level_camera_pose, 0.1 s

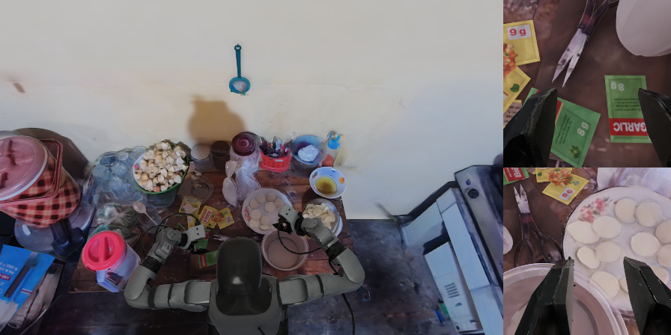R 105 1051 449, -67 62 41, 53 0 85, 37. L -170 1101 381, 67 73 16, 24 -1 -97, 62. Camera 1190, 0 83 55, 100 -1 0
R526763362433562541553500585037 L458775345567573516524499403062

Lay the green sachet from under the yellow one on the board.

R526763362433562541553501585037 L457774346568571515522499403063
